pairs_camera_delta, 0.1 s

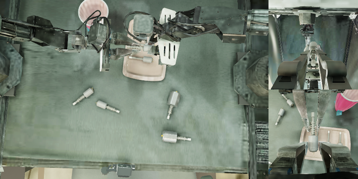R 47 -122 792, -47 15 87, 4 -98 19, 21. L 8 -123 794, 99 6 14, 3 -98 19, 11. Camera 930, 0 -19 -98

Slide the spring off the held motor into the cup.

R: position x=+0 y=+0 z=+0 rotation rx=+0.1 ry=+0.0 rz=+0.0 grip=-12 | L: position x=-10 y=+0 z=-2 rotation rx=-0.1 ry=-0.1 rz=+0.0 grip=-9
